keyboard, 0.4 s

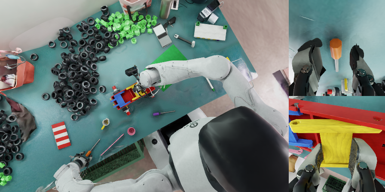R -48 1163 87, -35 91 -21, 80 41 44, 40. L -381 1239 -338, 13 98 16, -78 0 63, 40. Camera 1265, 0 100 4, 100 0 0

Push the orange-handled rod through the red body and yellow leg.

R> x40 L> d1 f8 w2 x40
